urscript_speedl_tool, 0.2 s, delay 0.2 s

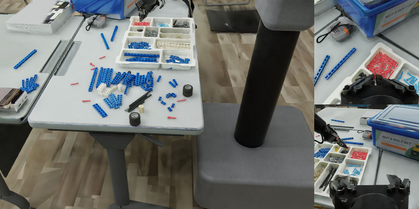R 121 446 1263, -79 60 -14, -17 1 99, 88. L -66 510 1141, -29 83 47, 83 -3 56, 3. Camera 568, 0 64 77, 100 0 0

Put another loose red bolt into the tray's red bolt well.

speedl(in_tool([0.000, 0.000, 0.000, 0.00, 0.00, 0.00]), a=5) # right
rq_move(0) # right
speedl(in_tool([0.026, 0.022, 0.043, -0.05, 0.04, 0.11]), a=5) # left
rq_move(255) # left
